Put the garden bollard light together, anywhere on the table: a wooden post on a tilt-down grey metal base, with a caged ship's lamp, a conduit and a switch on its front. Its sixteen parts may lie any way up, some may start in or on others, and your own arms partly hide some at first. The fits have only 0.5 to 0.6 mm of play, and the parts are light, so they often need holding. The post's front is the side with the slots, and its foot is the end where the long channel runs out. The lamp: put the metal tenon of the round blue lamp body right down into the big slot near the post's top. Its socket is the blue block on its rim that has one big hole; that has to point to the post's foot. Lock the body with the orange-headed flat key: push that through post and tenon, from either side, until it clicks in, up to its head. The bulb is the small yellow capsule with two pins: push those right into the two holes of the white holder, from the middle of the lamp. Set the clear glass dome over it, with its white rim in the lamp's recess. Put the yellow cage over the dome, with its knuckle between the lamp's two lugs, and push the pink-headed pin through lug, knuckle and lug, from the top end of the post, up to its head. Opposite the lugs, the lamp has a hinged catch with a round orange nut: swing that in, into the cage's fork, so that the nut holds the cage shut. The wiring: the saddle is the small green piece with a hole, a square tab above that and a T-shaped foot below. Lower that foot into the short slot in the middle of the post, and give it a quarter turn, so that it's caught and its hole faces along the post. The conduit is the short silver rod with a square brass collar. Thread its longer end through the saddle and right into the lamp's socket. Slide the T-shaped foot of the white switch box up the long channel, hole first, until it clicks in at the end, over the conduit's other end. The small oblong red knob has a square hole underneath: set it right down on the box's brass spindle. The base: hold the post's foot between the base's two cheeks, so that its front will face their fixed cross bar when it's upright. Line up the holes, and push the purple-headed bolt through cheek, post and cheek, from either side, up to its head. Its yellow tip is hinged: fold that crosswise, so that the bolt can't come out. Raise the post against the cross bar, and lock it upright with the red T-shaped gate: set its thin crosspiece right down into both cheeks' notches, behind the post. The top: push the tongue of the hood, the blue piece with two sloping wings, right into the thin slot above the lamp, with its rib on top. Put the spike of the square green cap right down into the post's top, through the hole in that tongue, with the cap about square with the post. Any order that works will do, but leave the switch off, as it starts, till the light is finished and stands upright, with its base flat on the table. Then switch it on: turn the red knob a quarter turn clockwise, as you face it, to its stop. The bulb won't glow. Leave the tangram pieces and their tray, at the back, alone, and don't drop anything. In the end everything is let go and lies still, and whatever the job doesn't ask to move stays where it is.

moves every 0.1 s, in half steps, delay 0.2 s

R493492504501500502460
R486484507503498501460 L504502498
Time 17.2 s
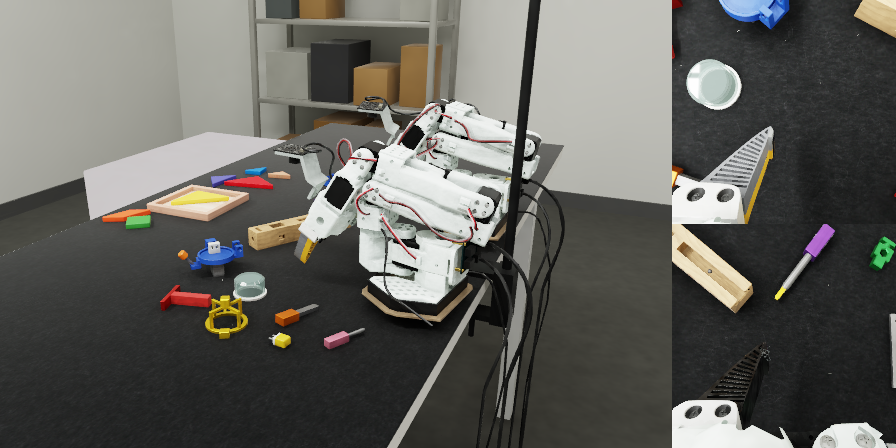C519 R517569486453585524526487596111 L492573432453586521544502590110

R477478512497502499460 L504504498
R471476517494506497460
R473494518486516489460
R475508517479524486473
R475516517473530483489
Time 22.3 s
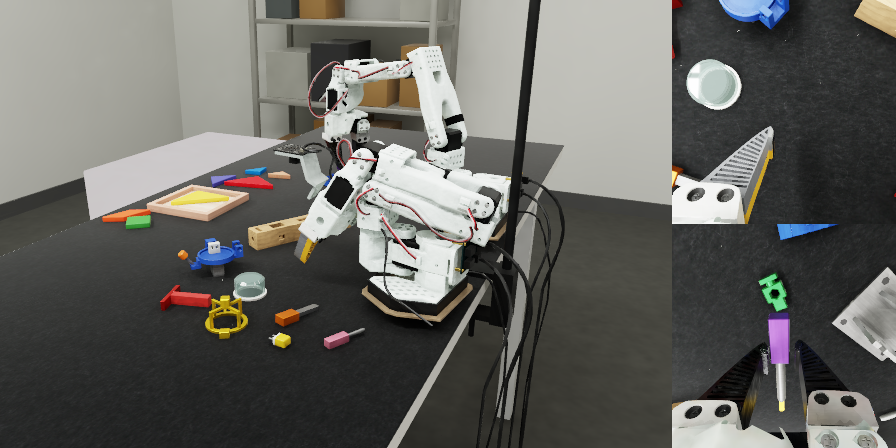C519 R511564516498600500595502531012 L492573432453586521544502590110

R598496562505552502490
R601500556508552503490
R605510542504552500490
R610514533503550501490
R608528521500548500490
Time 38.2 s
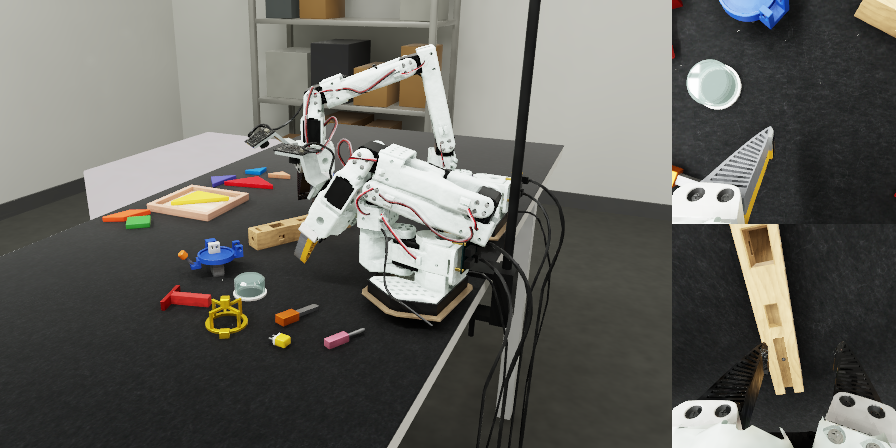C519 R491571471500600500450500586039 L492573432453586521544502590110

R499502494500494500500
hold
hold
R485506492499498503500
R474512484500502504500
R483518489499502503500
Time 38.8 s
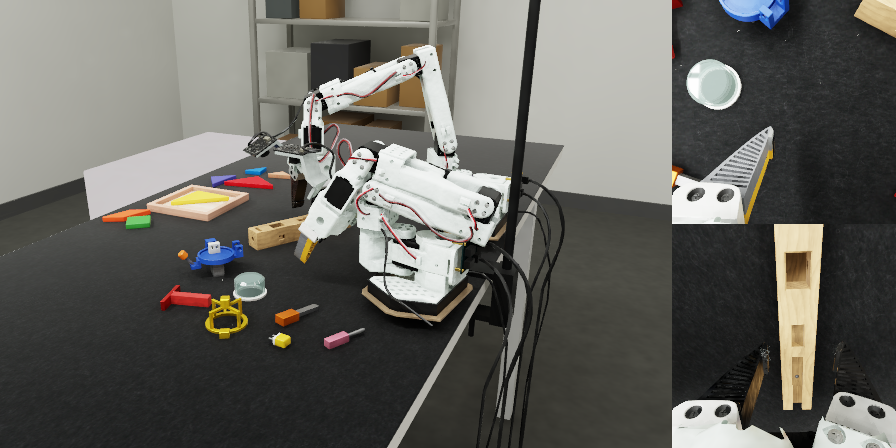C519 R490573468500600500443500582039 L492573432453586521544502590110

R496522497500500500500
R498520505
R498518510
R493510513
R489504513499502503500
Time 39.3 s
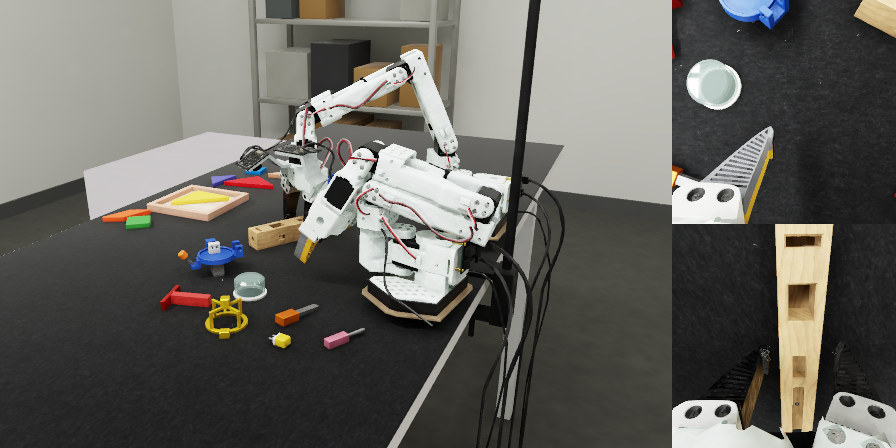C519 R487577467498600500443499582039 L492573432453586521544502590110

R490500512
R495498507
R494498505
R494498505
R497498506
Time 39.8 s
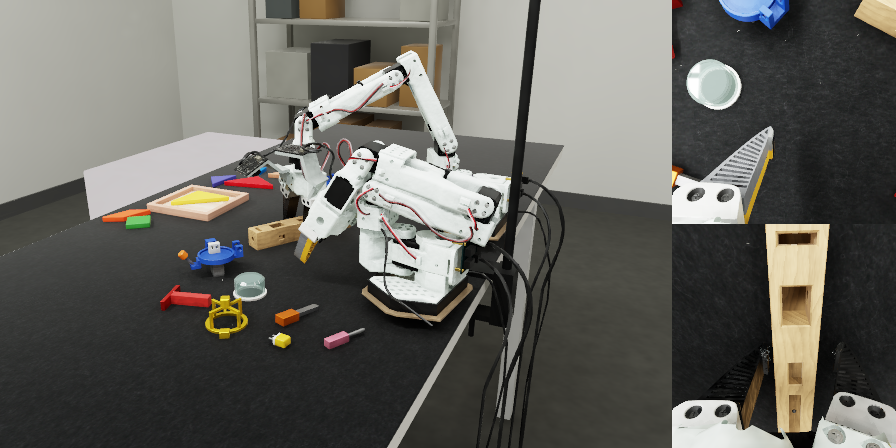C519 R487578467499600500443499582039 L492573432453586521544502590110

R497498506
R496498505
R496498502
hold
hold
R498500501501500502461
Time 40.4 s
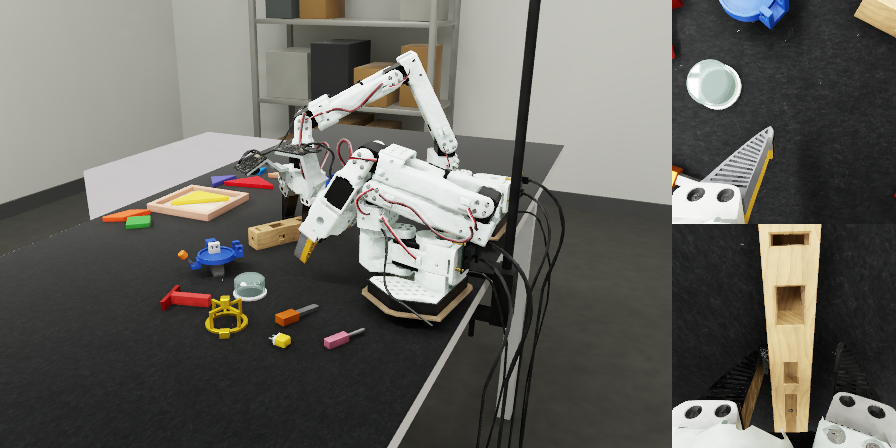C519 R487578468499600500443499582039 L492573432453586521544502590110

R500500500500500500461
R500500500500502500475
R500500500500500500476
R500500500500500500476
R501502502500500500476
R501500502
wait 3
R507486510501490497490
R514472518501480497490
R519476537502458499490
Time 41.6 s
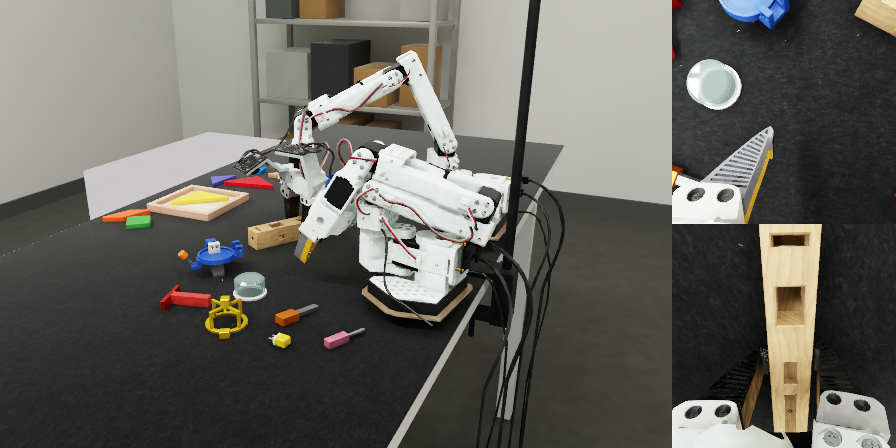C519 R487578469498600500442499581026 L492573432453586521544502590110

R523488553504436503490
R532496558503434501490
R537496553503434501490
R543496548503434501490
R545496544502432499490
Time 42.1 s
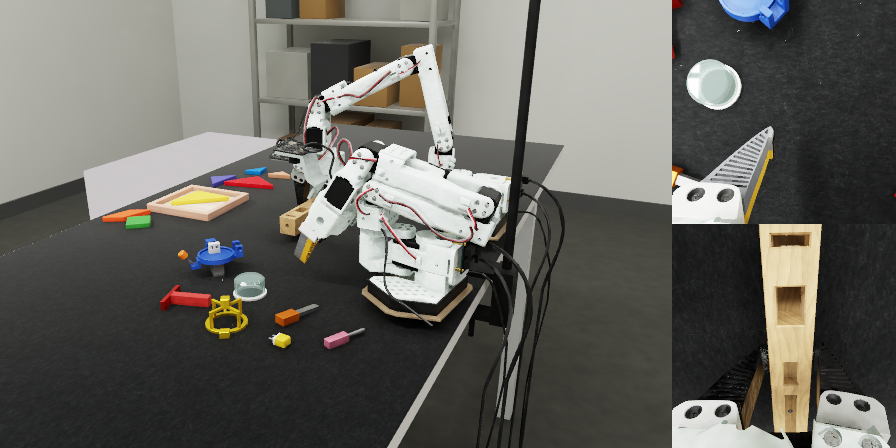C519 R494575481499600500407499536026 L492573432453586521544502590110

R543498536502438499490
R544502529502446499490
R531514516500466500490
R517524507499486498490
R508520498498492496490
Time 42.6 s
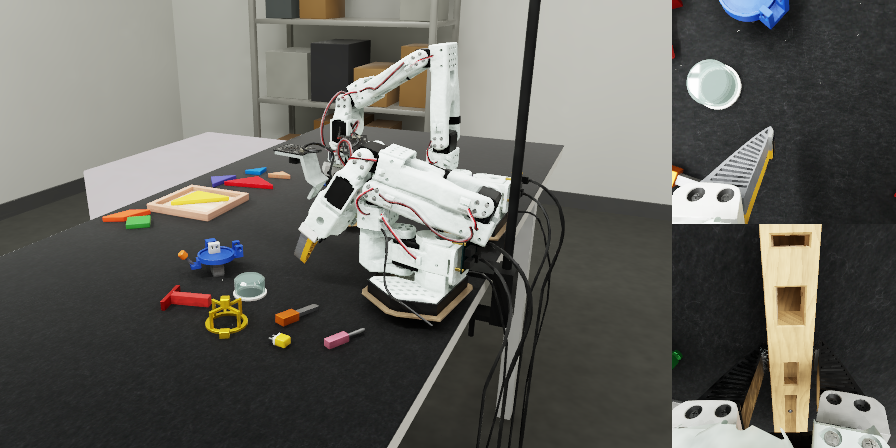C519 R504576490498600500401498483026 L492573432453586521544502590110

R506512495
R503504496
R503504496
R501502497
R503502496
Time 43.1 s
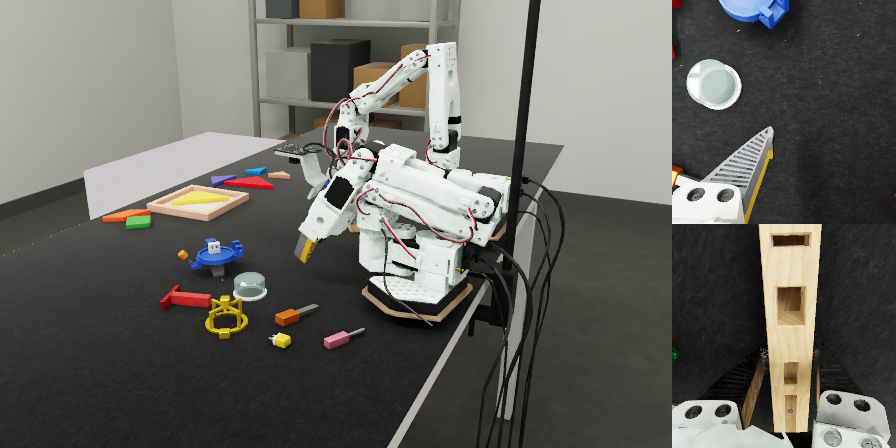C519 R505578491498600500402498481026 L492573432453586521544502590110

R503502496
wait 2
R500498500501500502514
R498496501501500502510
R499496503501500502508
R501496502
R501496502
R499496503
R497496504
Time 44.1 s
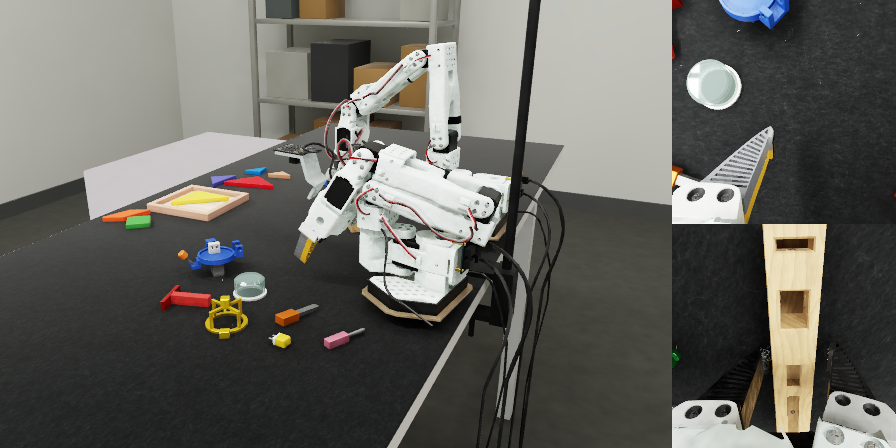C519 R506578490499600500402499480035 L492573432453586521544502590110

R497496504
R499496503
R499496503
hold
hold
hold
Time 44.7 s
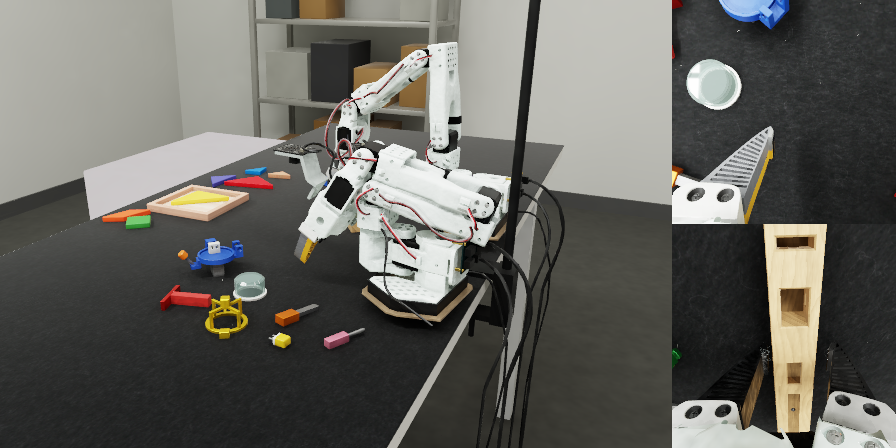C519 R505578490498600500402498480035 L492573432453586521544502590110

R505474504500508500500
R507450510500518500500
R532456522500554500487
R557472531499588498487
R569486529496598497491
R569490525497598499500
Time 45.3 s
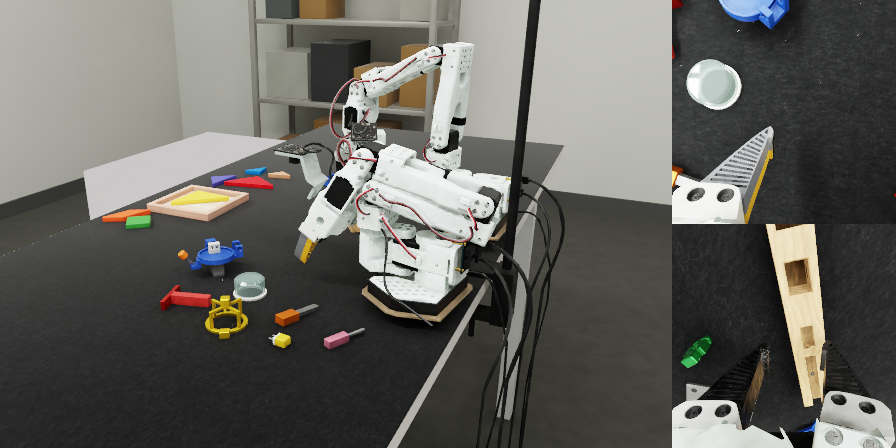C519 R512570495498600500401498515024 L492573432453586521544502590110

R566494518498592501500
R560498512500586500500
R546500506497566499500
R531500500497546499500
R517500498499524498500
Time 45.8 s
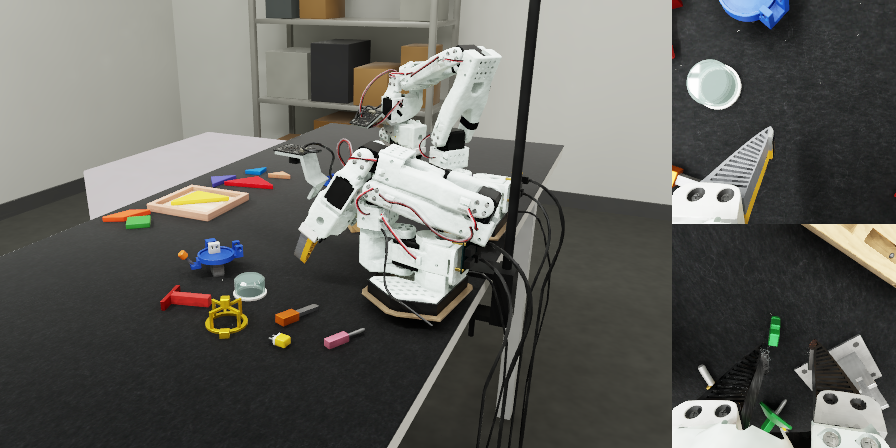C519 R527568500499600501441499581022 L492573432453586521544502590110

R505500497500506500500
hold
hold
hold
hold
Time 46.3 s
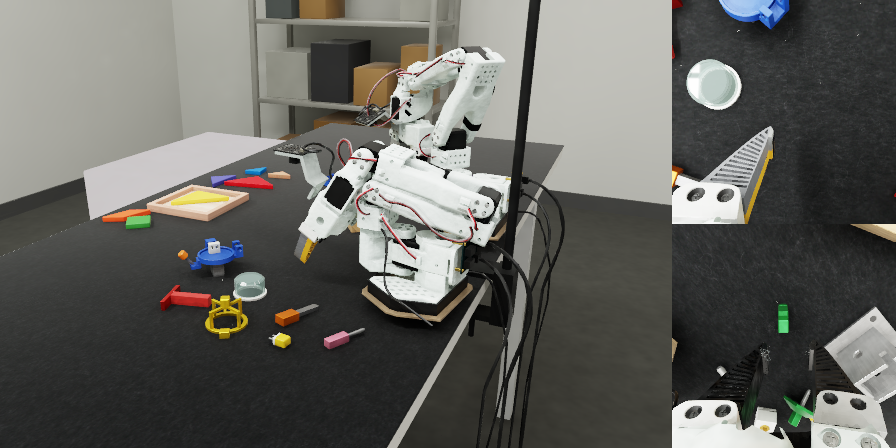C519 R529568500499600501449498586022 L492573432453586521544502590110

R490498507495478498510
R481496515491452496510
R476496519484428495507
R477500516478416496500
R478506509474412498500
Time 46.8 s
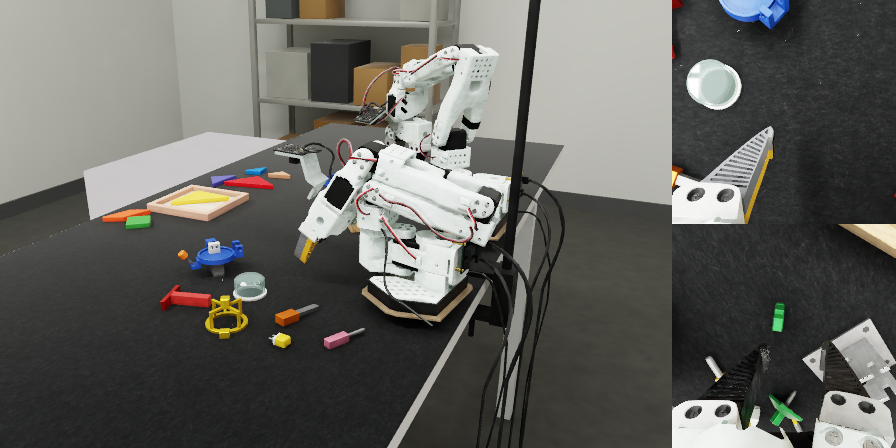C519 R528568502501600496433504574031 L492573432453586521544502590110

R482510505473410500500
R486512498471410504500
R490514494468412508500
R492514493469420509500
R494514492470428511500
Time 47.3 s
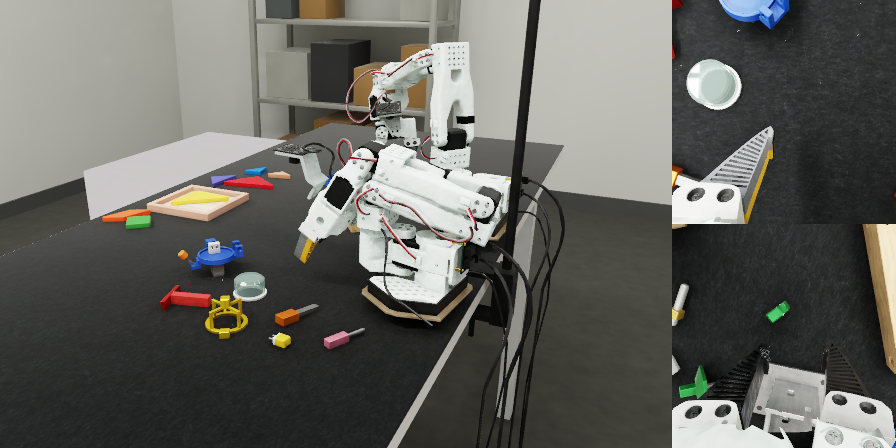C519 R524570502513596474401511491031 L492573432453586521544502590110

R496510493478446509500
R497508495484462508500
R496506497491478505500
R495502498498492501500
R495500498
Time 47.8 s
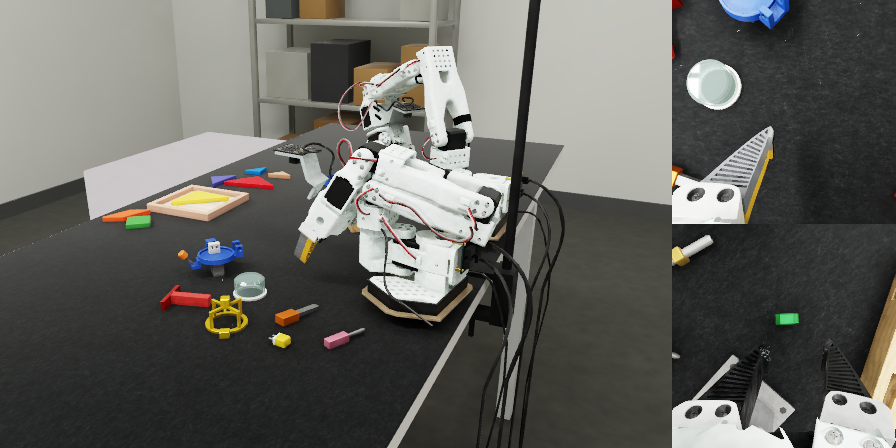C519 R524572501519591463413498451031 L492573432453586521544502590110

hold
hold
hold
hold
hold
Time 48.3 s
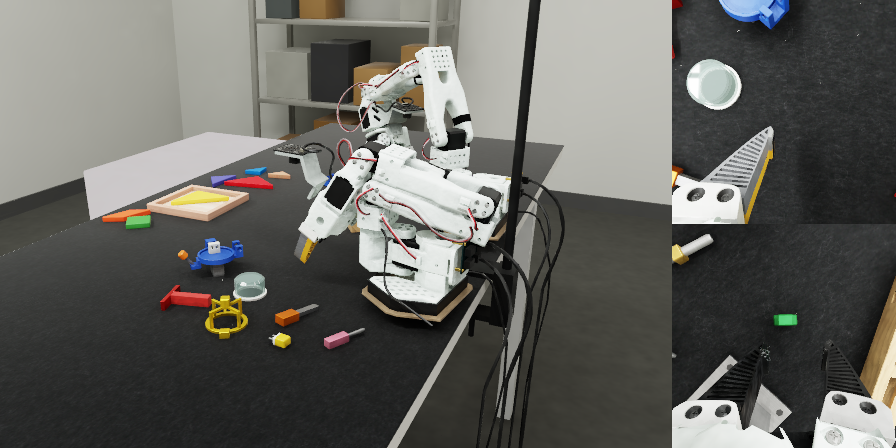C519 R524572501519591464413498450031 L492573432453586521544502590110

hold
hold
R513502486488502495500
R527504475478506489500
R522512482488506495500
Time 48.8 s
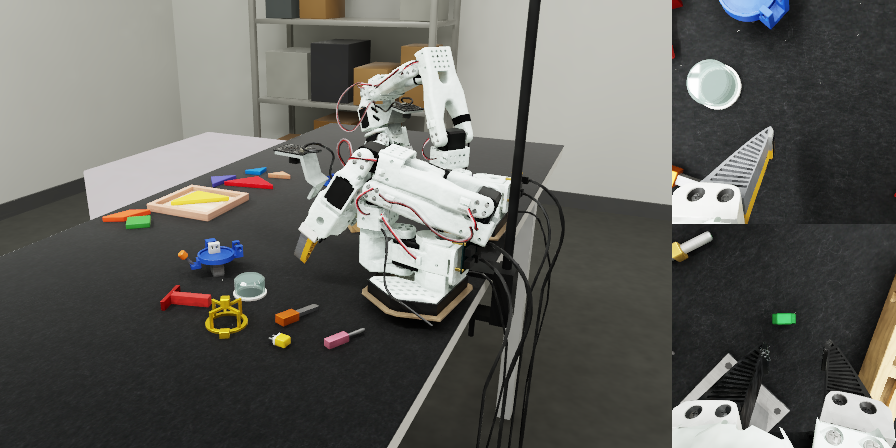C519 R524572500520591463414498449031 L492573432453586521544502590110

R512520492500504500500
R505520493502504499500
R503518489
R499512489500502496500
R497508490
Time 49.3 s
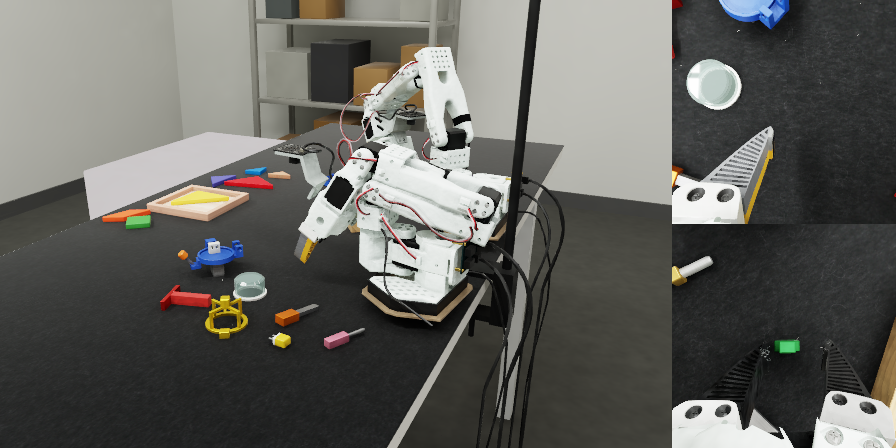C519 R527575497523588457414498449031 L492573432453586521544502590110

R499506494
R500502496
R501502497
R501502497
R503502496
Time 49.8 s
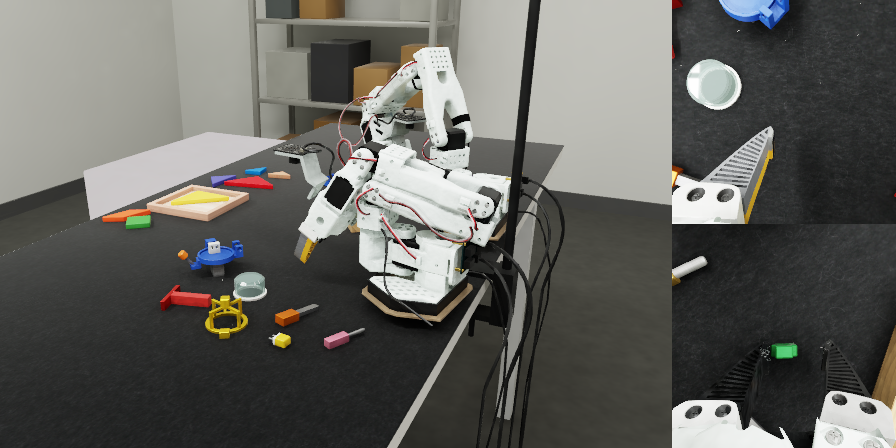C519 R526576496524587458414498448031 L492573432453586521544502590110

hold
hold
hold
hold
R500500500500502500469
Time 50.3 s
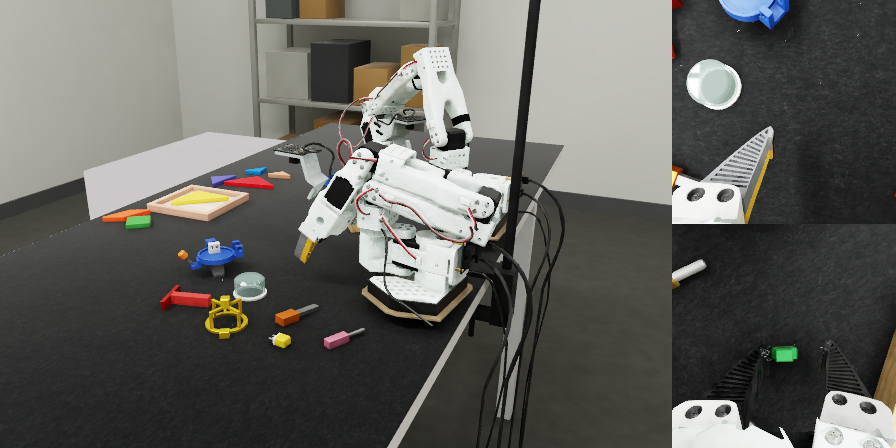C519 R526576495524587457414499449031 L492573432453586521544502590110

R500500500500502500469
R500500500500500500482
R501500502500500500484
R500500500500500500484
R500500500500500500484
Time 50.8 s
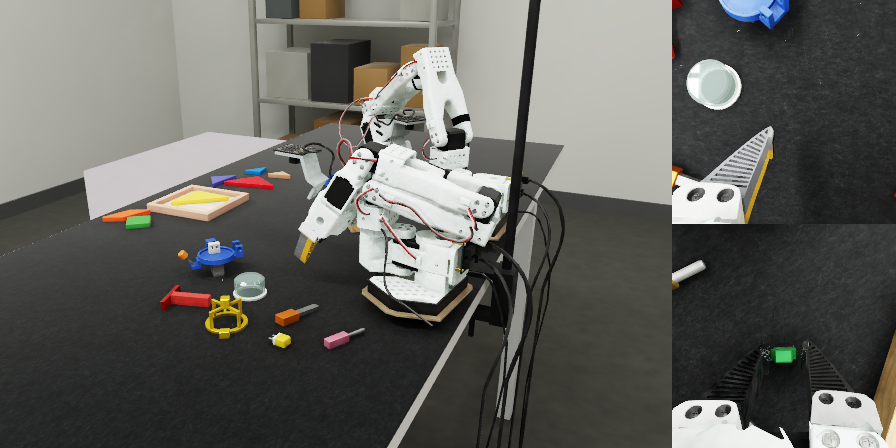C519 R526576495524587457414499449017 L492573432453586521544502590110

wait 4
R487478505509492504490
R471458509516484510490
R433454506534460527490
R403460501547444543490
R395474471550436553490
R398488447545436560490
R419502423535436559490
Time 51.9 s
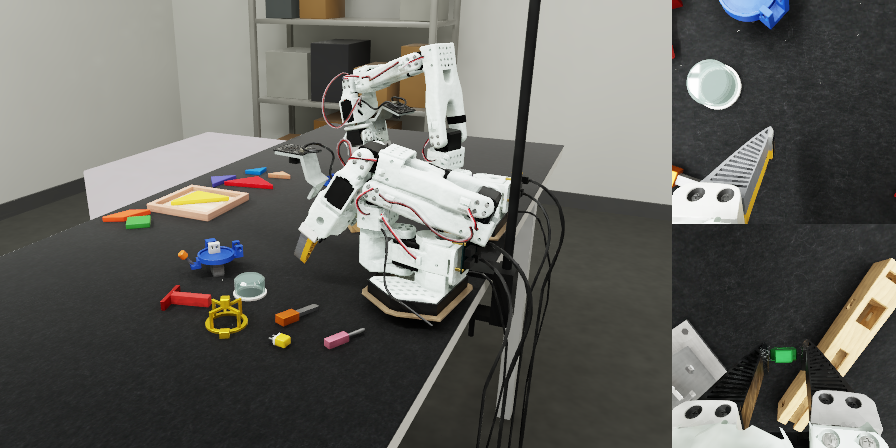C519 R512568495512599488432499427017 L492573432453586521544502590110

R432510412529438559490
R453516409520444555490
R467518411513448552490
R481520415508454545490
R489522418504458538490
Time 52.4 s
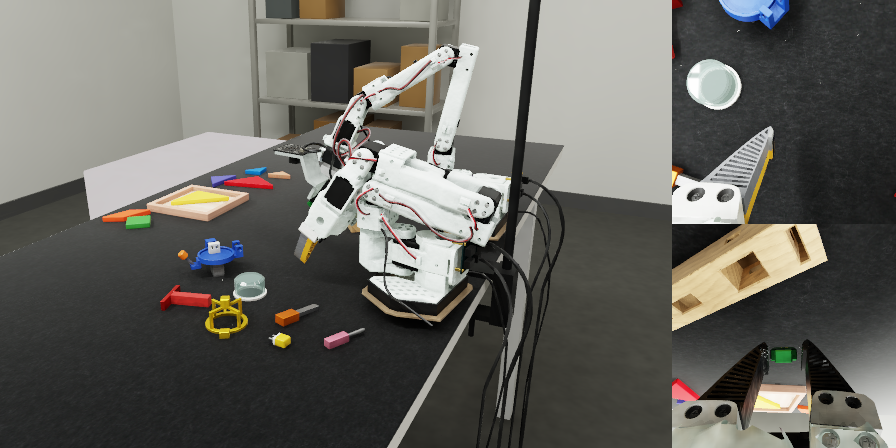C519 R491571474451587507483499401017 L492573432453586521544502590110

R496524432502466530490
R504524442501470524490
R503524467501482511490
R501526488501492502490
R498516496
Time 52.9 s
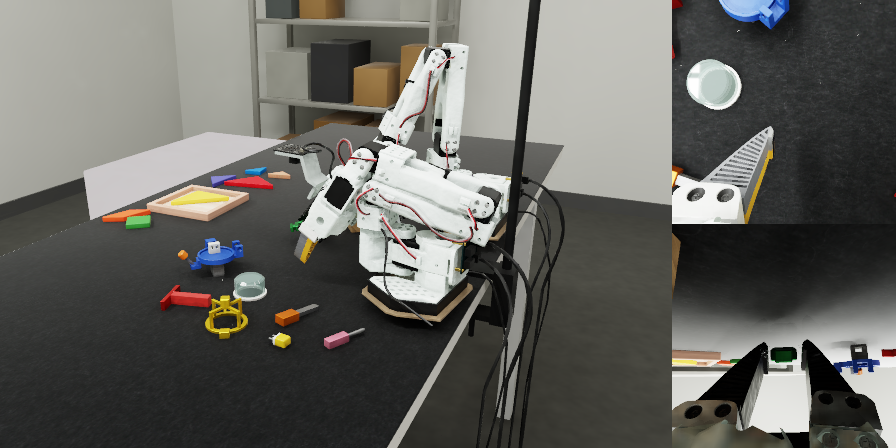C519 R489576459428569491511499401017 L492573432453586521544502590110

R500510496
R495502496
R496500497
R496498497
R496498497
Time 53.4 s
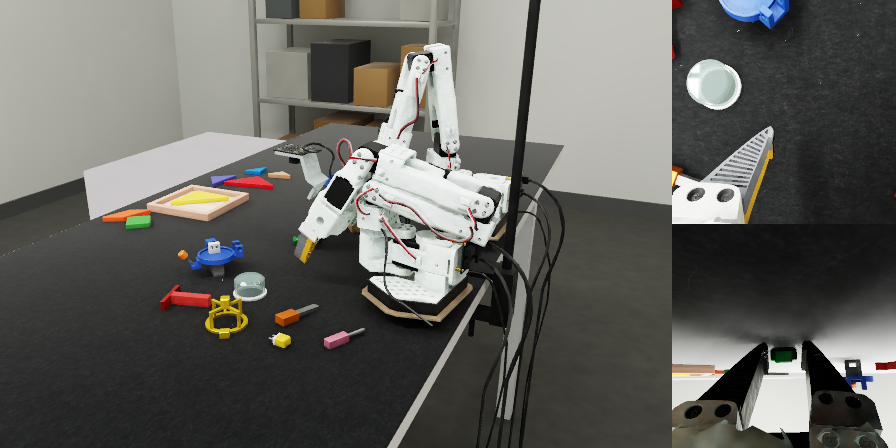C519 R489578458428569491511499401017 L492573432453586521544502590110

hold
R496498497
hold
hold
hold
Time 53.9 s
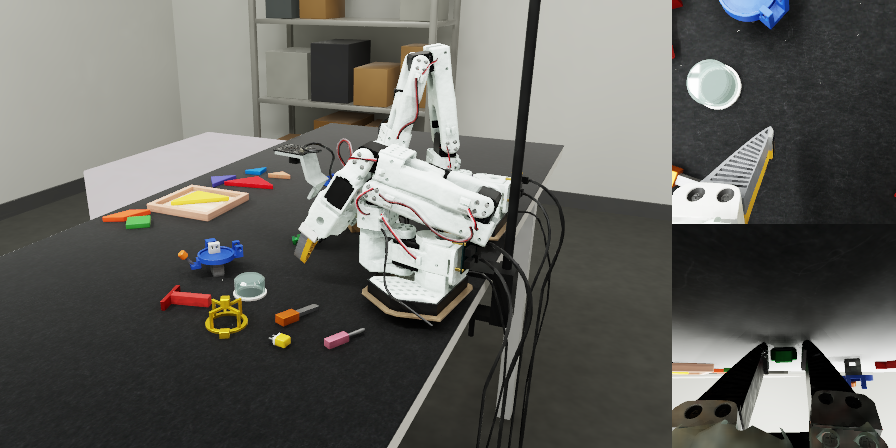C519 R489578458428568491511499401017 L492573432453586521544502590110

hold
R498498501501500502514
R496498505501502502512
R497498506500504500510
R497498508
R497498508
R498500505
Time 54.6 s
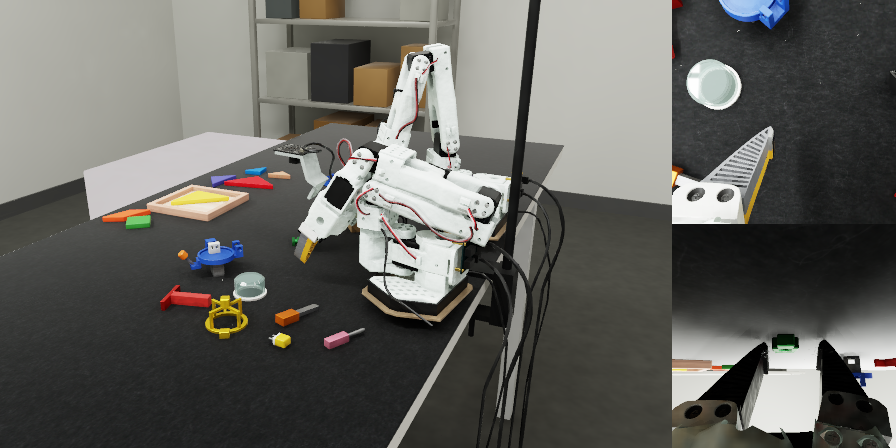C519 R488578458427568491512499401028 L492573432453586521544502590110

R498500505
R498498505
R500500504
R498500505
R500500504
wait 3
R513492502 L493492504501500502460
R525486505501500497500 L488484506502500504460
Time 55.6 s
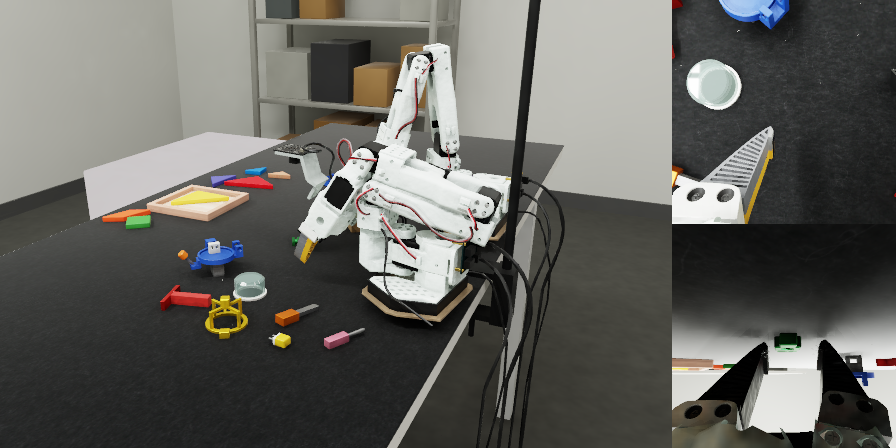C519 R488578458427567491512500401028 L492573432453586521544502590110

R516480523501510488500 L476474515504500503460
R501474540501520484500 L469468518504498498460
R494468553500528482500 L474480532507490487460
R494466557498530479500 L477492543510484479468
R502468564498534474500 L486502550507478469483
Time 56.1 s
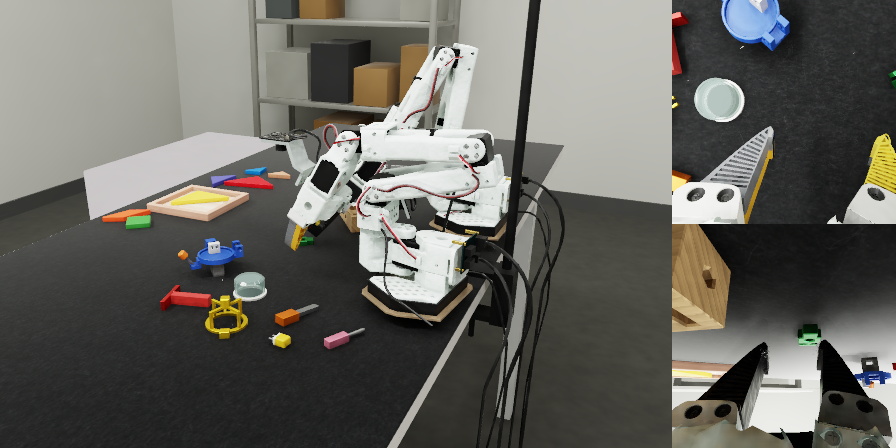C519 R491574466437578500499500400028 L488569435458588520540498592040

R507470571495536469500 L486506559505472466494
R513470572493538470500 L495510568499466462500
R516470570490538472500 L503512575491462462500
R518480556491532473500 L513516568484464465500
R516484544492524480500 L521518557478468471500
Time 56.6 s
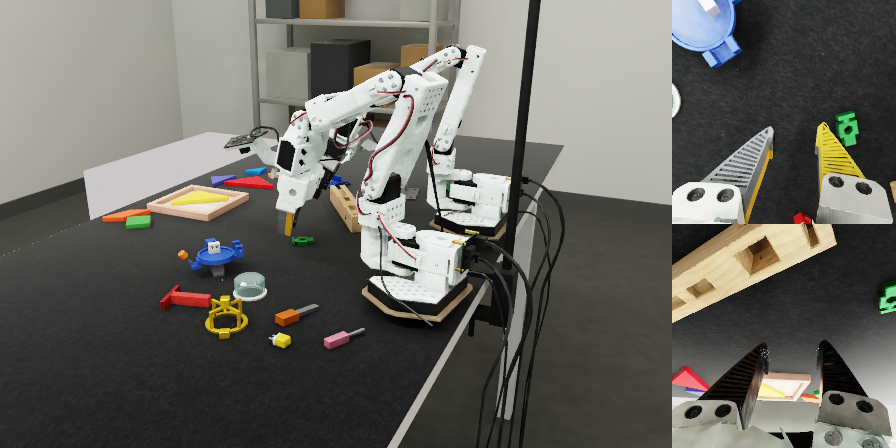C519 R494566483464593512467499406028 L485570452482597515509486599024

R509492522494512489500 L517512541481478481500
R502498508 L514508527485486488500
L510504511492492493500
L507504501
L504502495
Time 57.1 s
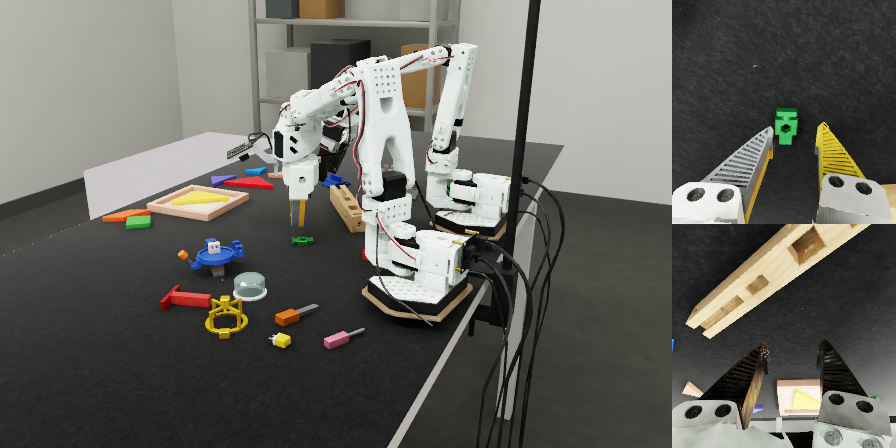C519 R496563489473596512457499410028 L488573463496600503488497599024

L505502497
L507502496
L505502497
L504502495
hold
hold
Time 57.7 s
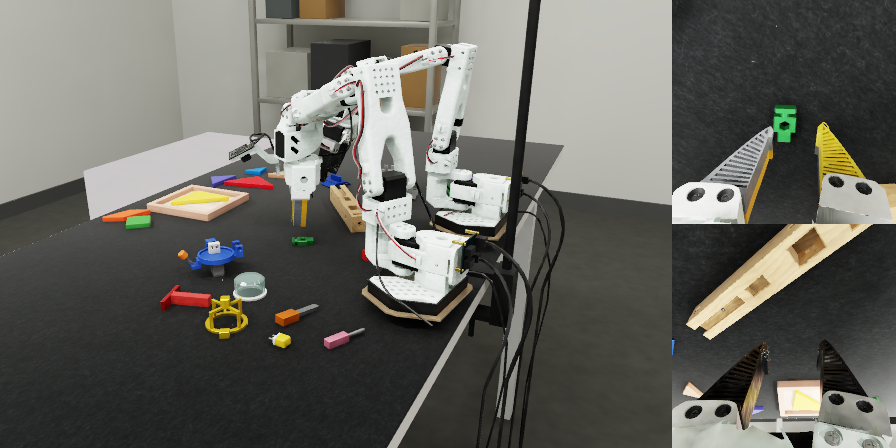C519 R496563489474596511457499410028 L488573463497600502488498599024

hold
hold
L485484492501492502500
L468468483504482503500
R484506477499488503500 L456452471505472504500
R468512451500476504500 L451438462505468504500
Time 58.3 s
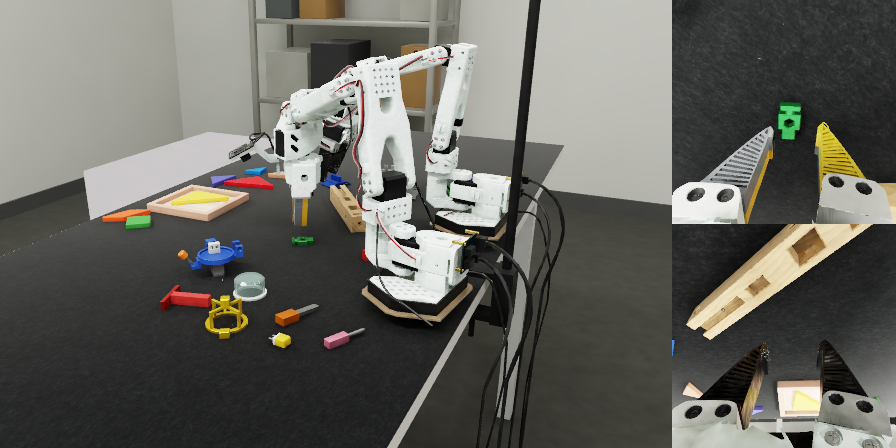C519 R496563489474596511457499410028 L487571461498600500483500599024

R459520417499460503500 L454438459505468504500
R457526396499450503500 L456442460504468503500
R469526392499450503500 L466456466501474502500
R481526397498454501500 L476472472500480500500
R490518420498466501500 L487488484500490500500
